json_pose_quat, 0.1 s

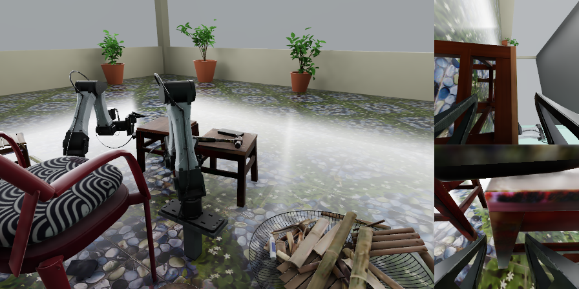R 294 -87 175, 92 16 -36, 17 -98 1, 63. L 431 355 224, 65 -76 0, 1 1 100, 93. Camera -529 -705 661, 79 49 -37, 52 -85 0
{"right": {"position": [0.294, -0.087, 0.175], "rotation": [0.045, -0.821, -0.075, -0.565], "gripper": 0.063}, "left": {"position": [0.431, 0.355, 0.224], "rotation": [0.664, 0.663, 0.249, 0.239], "gripper": 0.093}}

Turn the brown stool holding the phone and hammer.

{"right": {"position": [0.301, -0.081, 0.174], "rotation": [0.050, -0.820, -0.084, -0.564], "gripper": 0.062}, "left": {"rotation": [0.664, 0.663, 0.249, 0.238]}}
